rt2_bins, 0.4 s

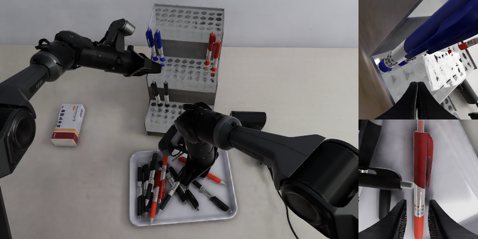R 289 -31 25, -6 -10 -99, 87 -50 0, 23. L 504 96 165, 30 -78 -55, -53 -62 58, 0. Camera 12 5 718, 52 4 -85, 4 -100 -2

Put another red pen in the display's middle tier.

0 128 128 125 128 128 128 195 128 128 128 128 128 128 255
